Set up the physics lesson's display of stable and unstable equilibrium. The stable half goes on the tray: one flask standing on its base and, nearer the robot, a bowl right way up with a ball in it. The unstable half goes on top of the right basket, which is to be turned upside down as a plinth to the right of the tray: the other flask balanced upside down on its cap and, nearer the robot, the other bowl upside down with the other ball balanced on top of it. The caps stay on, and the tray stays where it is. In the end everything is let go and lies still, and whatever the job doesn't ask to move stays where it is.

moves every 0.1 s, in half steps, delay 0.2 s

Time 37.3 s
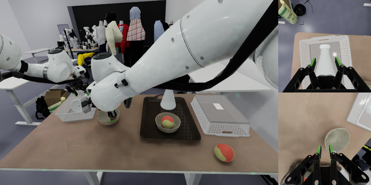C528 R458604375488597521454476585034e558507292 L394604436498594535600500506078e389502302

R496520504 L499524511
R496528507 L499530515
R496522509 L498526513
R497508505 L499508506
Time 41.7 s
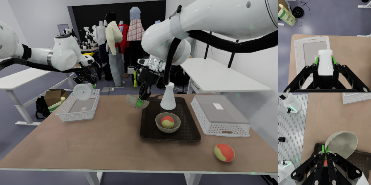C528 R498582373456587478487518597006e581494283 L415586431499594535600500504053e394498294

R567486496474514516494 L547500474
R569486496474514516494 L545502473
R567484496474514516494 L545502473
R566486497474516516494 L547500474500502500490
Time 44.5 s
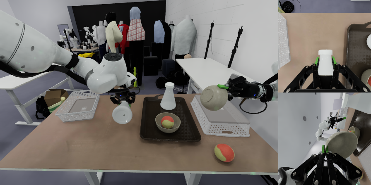C528 R590564375402481492481598510006e619505298 L474605401499593536600501502053e408498291

R509512504495502502495 L508506497
R517520506492504503495 L512510495
R518516504494504504495 L511510496
R512510504496502504495 L508506497
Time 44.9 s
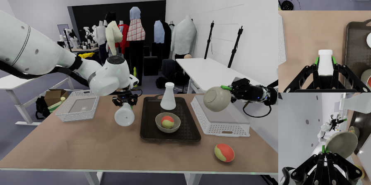C528 R594566376403477498477597505006e621507299 L477608399499593536600501502053e409499292

R510510503496502503494 L508506497
R512512504495502502494 L508506497
R513510504495502502495 L507506499
R507506504 L504504500
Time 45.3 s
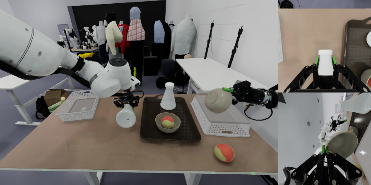C528 R597568376403475500475597502006e623509300 L479609398499593536600501502053e410500292

R504504502
hold
hold
hold
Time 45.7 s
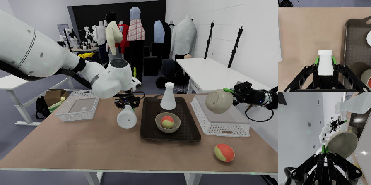C528 R598569377403474502474597500006e623509301 L480611398499593536600501502053e411500293

hold
hold
hold
hold
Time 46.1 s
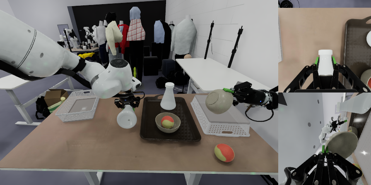C528 R599570377403474502474597500006e624510301 L480610398499593536600501502053e411500293

hold
R503504499
R503510499500500504495
R503514499
R500514500
R500510500
R500508500
R501512498
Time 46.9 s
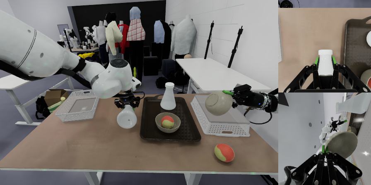C528 R599572377404472502472596500006e625512303 L480610398499593536600501502053e411500293

R499514497
R499516497
R500500500
R500500500500500500495
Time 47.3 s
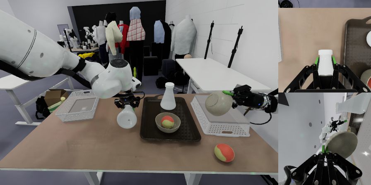C528 R599573377404471502471596500006e625512303 L480610398499593536600501502053e411500293

hold
hold
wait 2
R506504496499500488514 L500512500
R513508496501500476513 L500524500
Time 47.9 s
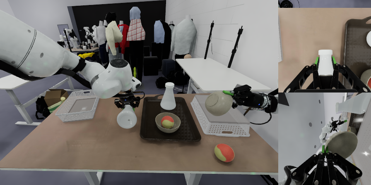C528 R599573377404471502471596500006e625512303 L480610398499593536600501502053e411500293

R524516496498500468524 L502532501
R528514498498500472515 L501530503
R527528500500500469526 L499514502
R526530497500500464519 L499504502
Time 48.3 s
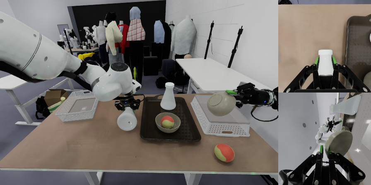C528 R603574377401487502487599500022e623508300 L480615398499594535600500502053e412501294

R520528496499498462528
R515530496499498462522
R505540498499500462525 L500500500500500500521
R501540498499500462516 L500500500500500500521
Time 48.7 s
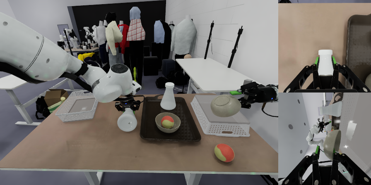C528 R608580376401512502512599500050e620505296 L480616398499593535600500502053e412502295

R496534496499500462523 L500500500500500500521
R497532496498500459516 L500500500500500500514
R502526496498500459514 L500500500500500500505
R504520496499500462506
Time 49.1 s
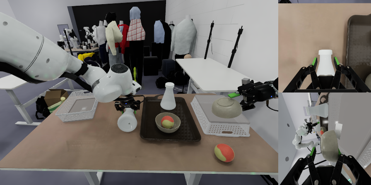C528 R609588377408540502540592499078e614499291 L480616398499593536600500502072e412502295

R520512496500500469505 L501474489
R533512496500502473500 L499446479
R542502496498500481500 L493426470
R542492496499500488500 L487430469
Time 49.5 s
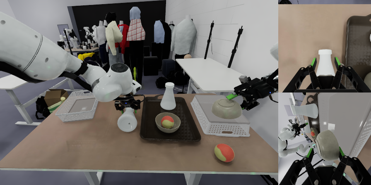C528 R612592376421562502562579499088e609495285 L480613397499593536600500502074e411501293

R531488500 L488458479
R537458498 L469456478
R544428497 L449442472
R522412500499498497500 L436442472
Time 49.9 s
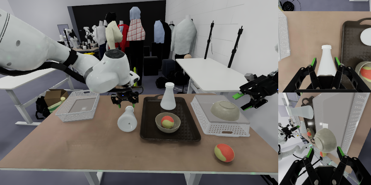C528 R619590376426567502567574498088e609494283 L478600393499593536600501502074e406495284

R489422499498498495500 L439460478
R468446502 L451486487
R457466505498500495500 L445484490
R446482504497502492500 L437474487
